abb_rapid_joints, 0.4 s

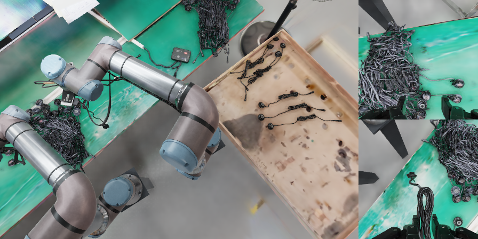R joints 118 -83 90 -96 -90 69, 414 138 435, 0 0 -100, 65 76 0, 22. L joints 110 -90 102 -101 -89 20, 408 519 396, -1 0 -100, 0 100 0, 56. Camera -97 -16 1508, 19 -12 -97, -53 -85 0
T_ROB_R: MoveAbsJ [117.6,-83.5,89.5,-96.1,-89.7,68.8], vmax, fine, tool0;
T_ROB_R: g_MoveTo 22.0;
T_ROB_L: MoveAbsJ [109.6,-90.0,102.1,-101.3,-89.5,20.1], vmax, fine, tool0;
T_ROB_L: g_MoveTo 56.3;

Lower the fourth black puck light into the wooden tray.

T_ROB_R: MoveAbsJ [106.1,-95.7,102.1,-96.3,-89.7,61.4], vmax, fine, tool0;
T_ROB_R: g_MoveTo 0.0;
T_ROB_L: g_MoveTo 55.8;
